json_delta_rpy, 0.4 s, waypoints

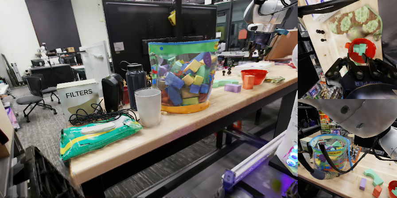R 391 -453 154, 29 -14 -95, -92 24 -32, 52. Camera -81 586 269, 83 -46 -33, -51 -86 -8

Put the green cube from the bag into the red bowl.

{"arm": {"position": {"x": -3.1, "y": 0.7, "z": -3.2}, "rotation": {"roll": 0.6, "pitch": 1.9, "yaw": -1.3}, "grip": 0.60}}
